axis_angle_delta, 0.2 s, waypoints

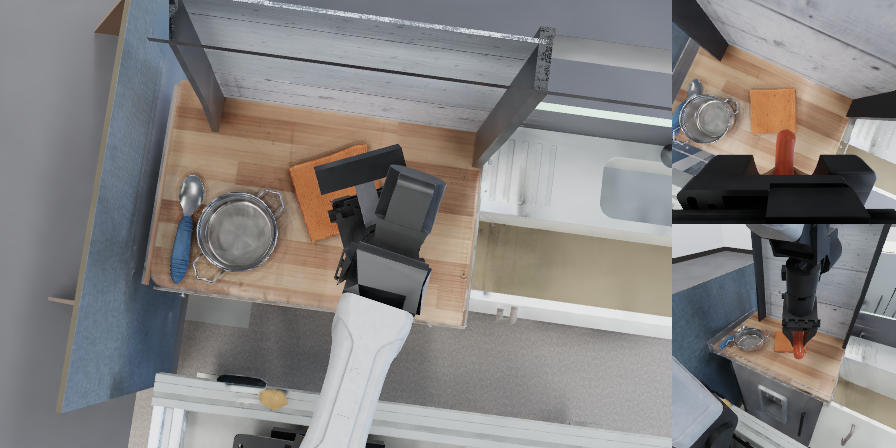R 265 -38 86, 33 13 -93, 41 -91 2, 23. Camera 172 -1 1230, 11 2 -99, 15 -99 0

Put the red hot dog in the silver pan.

position: 1.2 11.9 0.2; rotation: 0.37 -0.78 -0.51 15.5; gripper: 0.0
